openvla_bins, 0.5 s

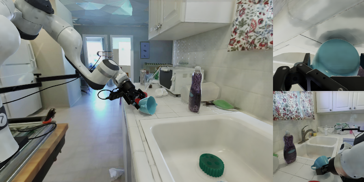R 39 82 723, 64 72 -28, 57 -20 79, 88. Camera 498, -1 -97 -25

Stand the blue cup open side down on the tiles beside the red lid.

128 128 128 128 128 128 255
